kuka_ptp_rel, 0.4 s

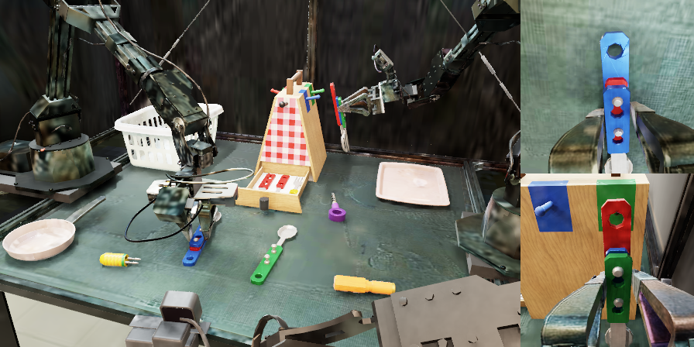R joints -66 24 17 91 65 -131, 355 -107 152, -8 97 -24, 100 8 0, 21. L joints -19 25 10 2 56 61, -128 68 25, 0 0 -100, -17 99 0, 22. Camera -727 -251 432, 87 29 -40, 32 -95 0

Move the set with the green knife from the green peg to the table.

R: GRIP(0.0)
L: PTP_REL {A1 0.20, A2 -0.18, A3 0.27, A4 -0.38, A5 -0.64, A6 0.51}
L: GRIP(35.7)
